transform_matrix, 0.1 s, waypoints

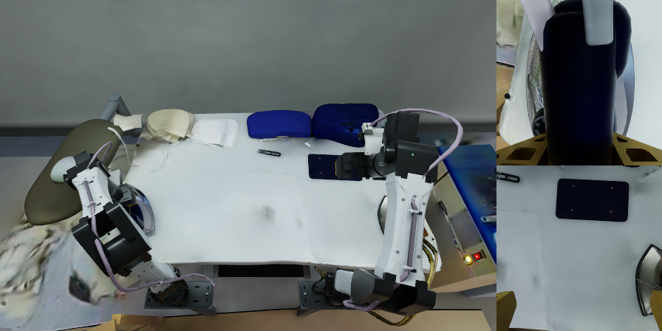R 275 -287 306, 47 0 -88, 0 -100 0, 94. L 254 433 117, 8 3 -100, 38 -92 0, 33. Camera -110 3 926, 54 2 -84, 0 -100 -2
right matrix: 0.880 0.004 0.474 0.275 0.002 -1.000 0.004 -0.287 0.474 -0.003 -0.880 0.306; gripper: 0.094
left matrix: 0.920 0.383 0.084 0.254 0.382 -0.924 0.030 0.433 0.089 0.005 -0.996 0.117; gripper: 0.033

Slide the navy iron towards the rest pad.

left matrix: 0.913 0.382 0.142 0.259 0.379 -0.924 0.055 0.434 0.152 0.004 -0.988 0.137; gripper: 0.001
